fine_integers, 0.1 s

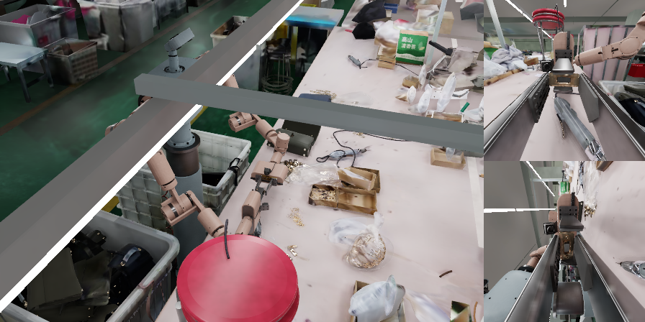R 459 -169 152, -4 100 1, 0 1 -100, 17. L 457 -152 148, 3 -100 1, -100 -3 1, 38. Camera 872 -1534 1286, -28 78 -56, 94 34 0
45877,-16874,15200,-15634,-322,249,1707,45720,-15230,14825,12335,-11842,12323,3826

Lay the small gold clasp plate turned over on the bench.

45875,-16874,15191,-15617,-338,252,964,45737,-15224,14799,12344,-11844,12324,3207
